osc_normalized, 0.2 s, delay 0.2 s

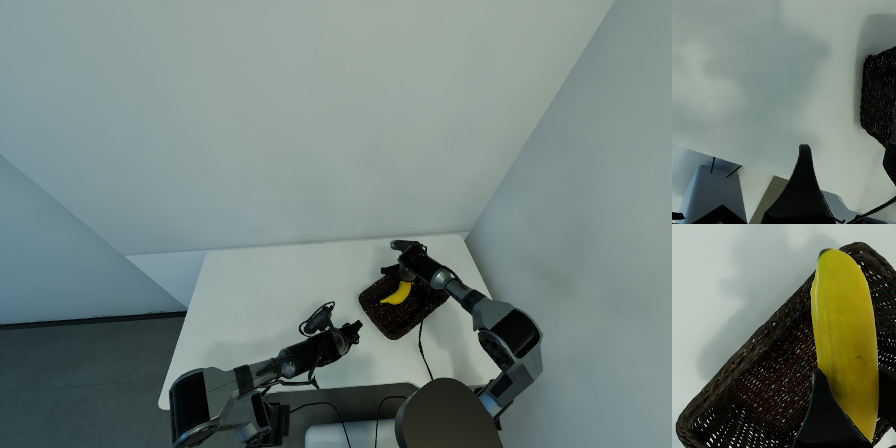R 360 -164 173, 26 -14 -95, -16 -98 10, 34. L 171 62 156, 32 -20 -92, 50 -79 35, 56. Camera -57 68 962, 65 0 -76, -5 -100 -3

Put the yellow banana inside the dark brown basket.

[-0.002, -0.002, -0.089, -0.028, 0.052, 0.000, 0.47, 0.000, 0.000, 0.000, 0.000, 0.000, 0.000, -0.11]
